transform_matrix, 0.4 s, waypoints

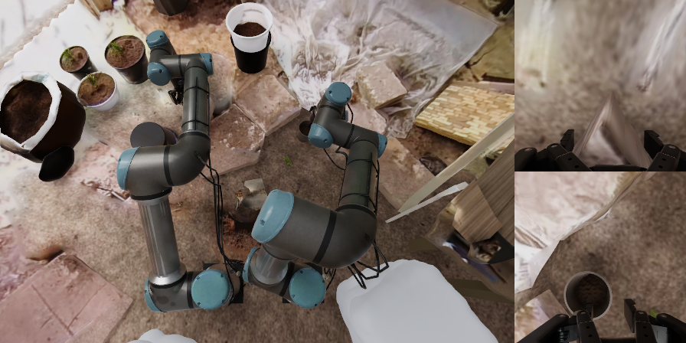R 574 -210 69, 5 11 -99, -100 6 -4, 43. L 754 280 12, -23 -22 -95, 71 -70 0, 88. Camera 80 -3 1160, 29 1 -96, -1 -100 -1
right matrix: -0.058 -0.997 0.051 0.574 -0.992 0.063 0.113 -0.210 -0.116 -0.044 -0.992 0.069; gripper: 0.043
left matrix: 0.666 0.711 -0.226 0.754 0.675 -0.704 -0.223 0.280 -0.317 -0.004 -0.948 0.012; gripper: 0.088

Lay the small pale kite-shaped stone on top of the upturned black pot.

right matrix: -0.063 -0.997 0.050 0.574 -0.992 0.068 0.110 -0.210 -0.113 -0.043 -0.993 0.070; gripper: 0.044
left matrix: 0.668 0.711 -0.219 0.752 0.677 -0.703 -0.216 0.279 -0.308 -0.004 -0.951 0.006
